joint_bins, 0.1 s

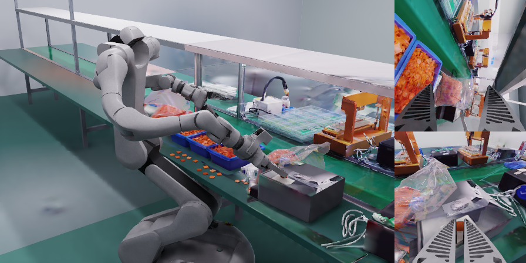R joints -48 -45 -35 -90 44 -46 17, 718 -155 152, 64 46 -62, 59 -81 0, 16. L joints 152 -17 -13 -164 -98 21 26, 371 246 257, 94 -3 -34, 34 1 94, 119. Camera 908 -1672 869, -32 88 -34, 94 34 0

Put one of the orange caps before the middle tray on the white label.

128 128 128 129 128 129 128 32 128 128 128 128 128 128 128 253
